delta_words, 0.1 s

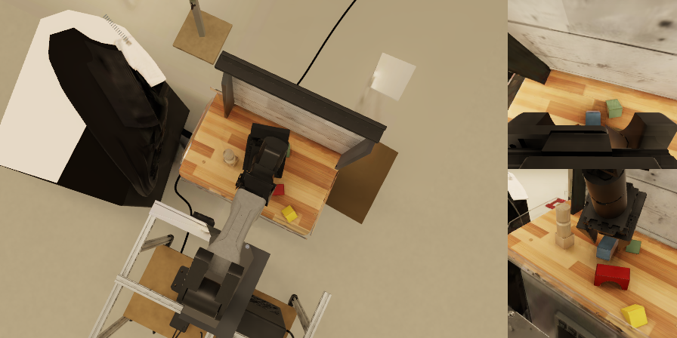R 29 1227 143, 10 83 55, 98 0 -19, 52. Camera 1251, 0 100 10, 100 0 0

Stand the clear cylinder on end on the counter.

R left 4 up 68 away 1 tipaway 1 cw 1 open 1
